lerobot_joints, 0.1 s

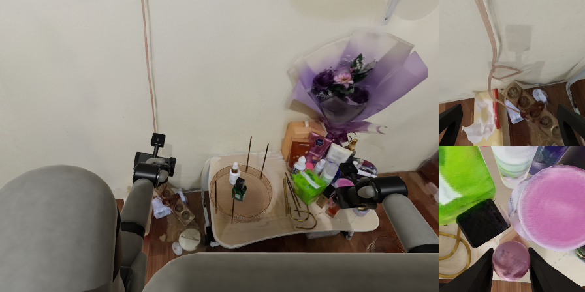R joints 12 32 9 -103 12 58 -20, 462 -362 95, 42 5 -91, 9 -100 -1, 33. L joints 6 15 1 -96 -1 38 0, 588 297 150, 74 16 -66, -1 -97 -25, 89. Torso joints 324. Base. Camera 64 59 777, 70 1 -72, 0 -100 0
{"right_j1.pos": 12.4, "right_j2.pos": 32.3, "right_j3.pos": 8.8, "right_j4.pos": -102.7, "right_j5.pos": 12.2, "right_j6.pos": 58.2, "right_j7.pos": -19.6, "right_grip.pos": 36, "left_j1.pos": 5.6, "left_j2.pos": 15.2, "left_j3.pos": 0.8, "left_j4.pos": -95.8, "left_j5.pos": -1.3, "left_j6.pos": 38.5, "left_j7.pos": -0.1, "left_grip.pos": 99, "t1.pos": 323.9, "forward.pos": 0.0, "left.pos": 0.0, "turn_left.pos": 0.0}

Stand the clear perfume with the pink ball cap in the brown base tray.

{"right_j1.pos": 13.3, "right_j2.pos": 32.6, "right_j3.pos": 9.5, "right_j4.pos": -104.6, "right_j5.pos": 12.4, "right_j6.pos": 58.8, "right_j7.pos": -19.5, "right_grip.pos": 20, "left_j1.pos": 5.6, "left_j2.pos": 15.2, "left_j3.pos": 0.8, "left_j4.pos": -95.8, "left_j5.pos": -1.3, "left_j6.pos": 38.5, "left_j7.pos": -0.1, "left_grip.pos": 99, "t1.pos": 323.9, "forward.pos": -0.1, "left.pos": 0.0, "turn_left.pos": 0.0}
